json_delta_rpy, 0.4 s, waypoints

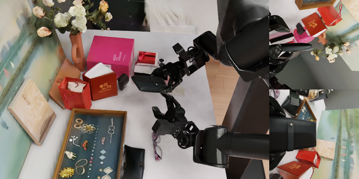R 257 -5 186, 76 53 -37, 57 -82 0, 82. L 230 99 207, 61 -79 -5, -38 -35 86, 63. Camera 216 835 1035, 10 -68 -72, -99 -15 0

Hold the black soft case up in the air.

{"right": {"position": {"x": -0.5, "y": 0.5, "z": -0.6}, "rotation": {"roll": -0.1, "pitch": -0.1, "yaw": 0.3}, "grip": 0.38}, "left": {"position": {"x": 5.4, "y": -11.4, "z": 1.5}, "rotation": {"roll": -4.2, "pitch": 0.8, "yaw": -2.5}, "grip": 0.51}}
